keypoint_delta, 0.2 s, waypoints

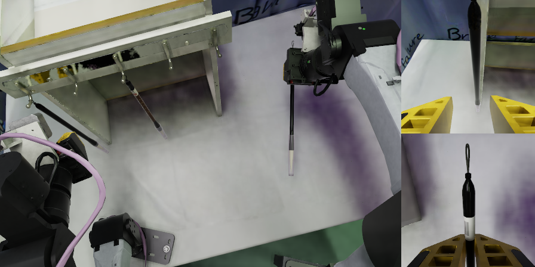R 147 561 337, -22 90 37, 97 22 2, 7. L -312 459 160, -35 48 80, 93 4 38, 32. Camera 719, -10 93 34, 99 11 0

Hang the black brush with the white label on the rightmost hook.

R494484486472469530456468539 L500500500495499500504499503
